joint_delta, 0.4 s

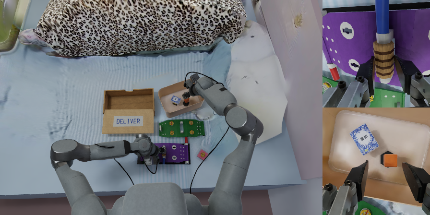R joints 37 66 -113 56 116 -35 -14, 691 -196 152, 27 17 -95, 49 -87 -2, 49. L joints -5 -56 76 -106 38 -7 47, 356 -34 64, 13 -38 -92, 3 93 -38, 26. Camera 55 -22 1418, 40 -1 -91, -3 -100 -1

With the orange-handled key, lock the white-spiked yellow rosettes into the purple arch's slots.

R472530465447512513470501 L500500500500500500500474
